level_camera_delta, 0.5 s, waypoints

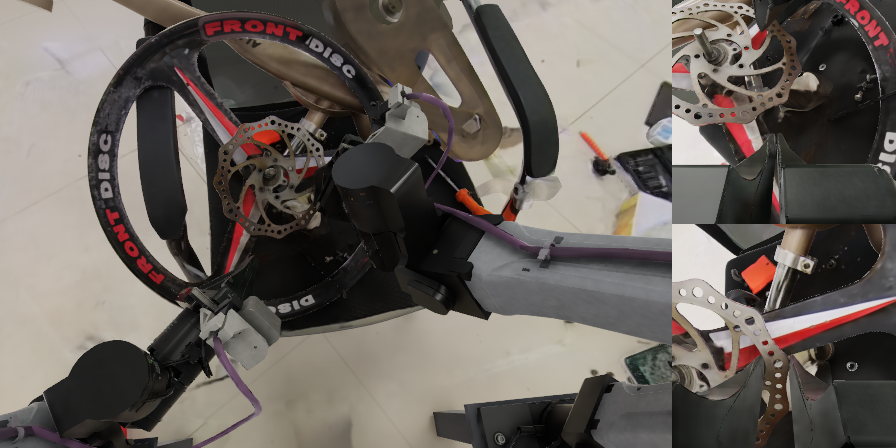R 9 454 288, -29 39 87, 88 47 9, 19. L -84 465 161, 57 9 81, 66 54 -52, 1. Camera 1044, 4 90 42, 100 -5 0

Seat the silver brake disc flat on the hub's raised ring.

R494484492488515489481 L500500500500500500501
